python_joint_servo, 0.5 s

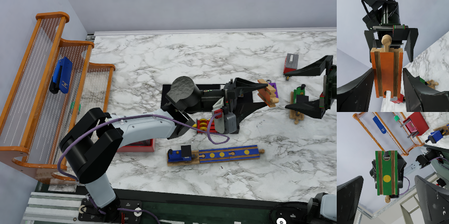R joints -16 79 72 -65 -65 47, 277 -206 271, 35 85 -40, -59 -14 -80, 84. L joints -48 100 58 61 47 40, 253 -135 286, -11 -97 22, -61 -11 -79, 44. Camera -128 5 865, 49 14 -86, 8 -99 -12
right.servo_j([-0.273, 1.382, 1.255, -1.133, -1.139, 0.820])
right.gripper.move(0.084)
left.servo_j([-0.843, 1.748, 1.008, 1.065, 0.824, 0.702])
left.gripper.move(0.044)

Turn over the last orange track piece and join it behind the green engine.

right.servo_j([-0.270, 1.381, 1.253, -1.141, -1.144, 0.806])
right.gripper.move(0.085)
left.servo_j([-0.848, 1.756, 0.995, 1.084, 0.802, 0.708])
left.gripper.move(0.000)
